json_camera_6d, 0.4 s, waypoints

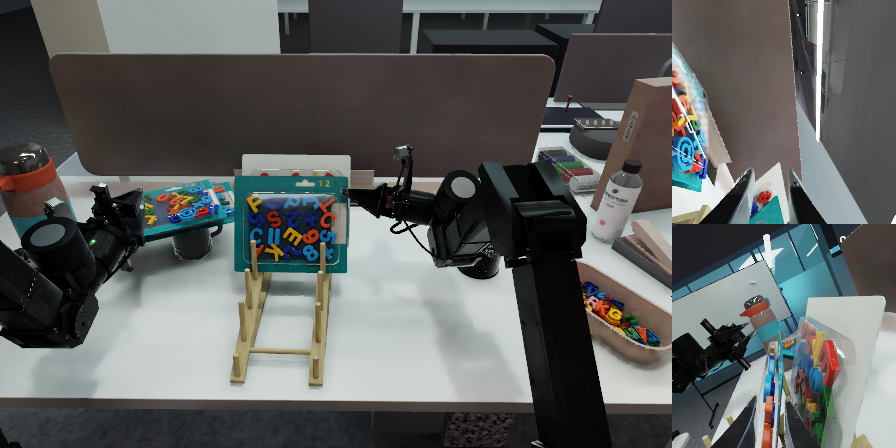R 21 -54 793, -98 -22 2, 5 -13 99, 16. L -317 -40 735, 16 -68 72, 11 -71 -70, 21. Camera 581, 0 -84 -55
{"right": {"position": [0.021, -0.054, 0.793], "rotation": [0.211, -0.968, -0.139, 0.047, -0.132, 0.990], "gripper": 0.016}, "left": {"position": [-0.317, -0.040, 0.735], "rotation": [-0.981, -0.190, 0.033, 0.113, -0.709, -0.696], "gripper": 0.021}}

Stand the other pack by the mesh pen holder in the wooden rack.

{"right": {"position": [0.022, -0.052, 0.792], "rotation": [0.195, -0.971, -0.141, 0.038, -0.136, 0.990], "gripper": 0.017}, "left": {"position": [-0.347, -0.007, 0.735], "rotation": [-0.994, 0.020, -0.109, 0.049, -0.800, -0.598], "gripper": 0.027}}
